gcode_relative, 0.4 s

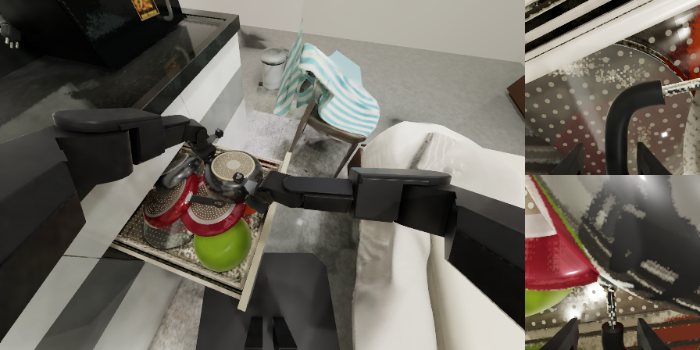R 429 52 -235, 8 33 -94, 88 -47 -9, 36. L 646 268 -276, -1 3 -100, -67 -75 -1, 33. Base. Camera 219 23 323, 50 0 -87, 0 -100 0

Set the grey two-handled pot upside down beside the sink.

T1 G91 G1 X1.1 Y2.7 Z-9.3 A-0.1 B0.0 C-0.1 S36.1
T2 G91 G1 X1.6 Y-1.9 Z-8.9 A-0.1 B-0.1 C0.0 S31.9
